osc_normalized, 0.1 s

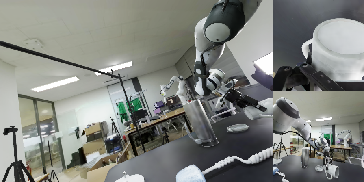R 639 -189 58, -42 -33 -84, 88 -36 -30, 81. Camera 21 411 263, 98 -3 21, 5 -94 -34

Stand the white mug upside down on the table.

[-0.001, -0.003, 0.001, 0.000, 0.000, 0.000, 0.09]
